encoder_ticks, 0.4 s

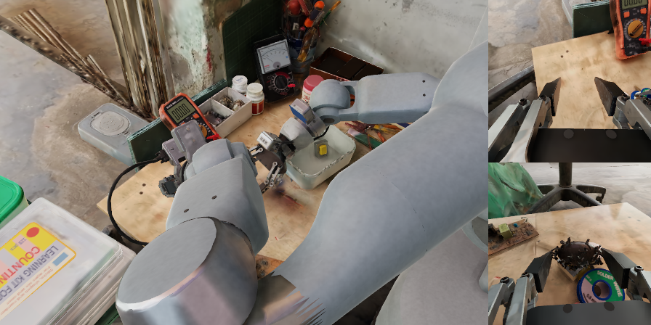R joints -53 78 -1 74 -8 -1 -47, 431 122 54, 24 86 -45, 97 -24 6, 68. L joints 0 -20 72 -110 -89 11 -29, 502 247 151, 65 -18 -74, -27 -96 0, 46. Camera 17 611 864, 42 -52 -75, -78 -62 -1
1441,2934,2040,2895,1961,2040,1510,68,2050,1822,2862,794,1036,2168,1722,46

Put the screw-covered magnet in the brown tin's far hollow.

1433,2911,2049,2957,1974,1996,1493,27,2050,1822,2862,794,1036,2168,1722,47
